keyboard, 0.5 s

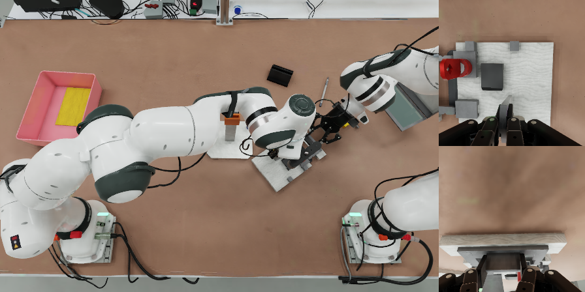R 380 998 407, -58 69 -42, 58 0 -81, 45. L 229 934 325, 6 100 -3, -81 3 -59, 9. Camera 1036, 0 93 36, 100 0 0

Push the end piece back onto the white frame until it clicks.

R> a8 s7 i1 x41 L> x9
